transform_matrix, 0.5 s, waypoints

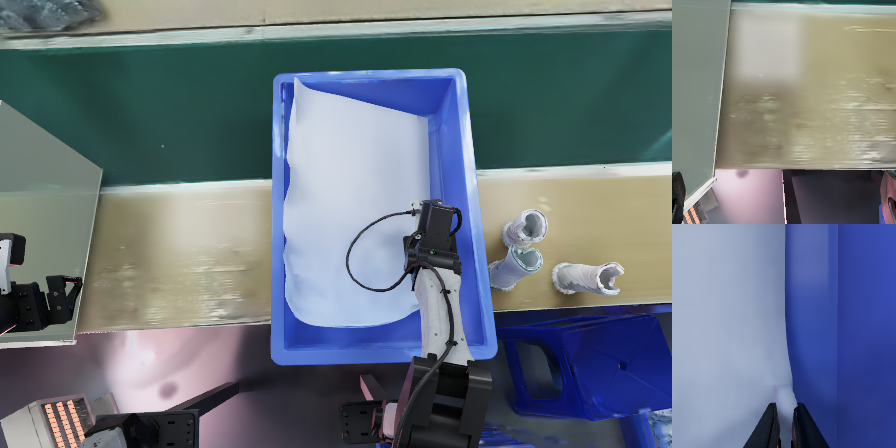R 358 -365 49, 32 -27 -91, -2 -96 28, 9. L 270 294 315, 46 -1 -89, 2 -100 2, 98. Camera 179 -148 965, 25 -1 -97, -5 -100 0
right matrix: 0.946 -0.022 0.324 0.358 0.071 -0.960 -0.272 -0.365 0.317 0.280 -0.906 0.049; gripper: 0.009
left matrix: 0.887 0.019 0.462 0.270 0.024 -1.000 -0.006 0.294 0.462 0.016 -0.887 0.315; gripper: 0.098

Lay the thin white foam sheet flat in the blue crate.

right matrix: 0.942 -0.011 0.336 0.357 0.114 -0.930 -0.350 -0.392 0.316 0.368 -0.875 0.044; gripper: 0.000
left matrix: 0.886 0.019 0.463 0.270 0.024 -1.000 -0.006 0.294 0.463 0.016 -0.886 0.315
